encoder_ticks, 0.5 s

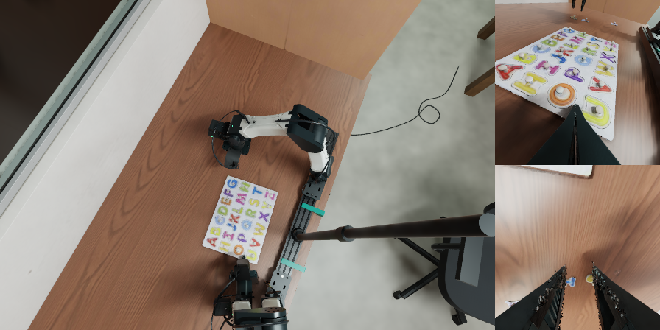R joints 7 109 72 -49 2 -94, 352 -220 63, 7 -2 -100, 98 20 7, 37. L joints 26 94 8 -12 62 89, 155 165 19, 34 -81 -47, -88 -45 14, 0. Camera 166 119 1115, 11 -27 -96, -92 -39 0
2131,3287,2871,1486,2073,976,37,2342,3117,2144,1916,2753,3055,0

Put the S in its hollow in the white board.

2012,3394,3021,1469,2066,846,37,2344,3122,2148,1914,2672,3054,0
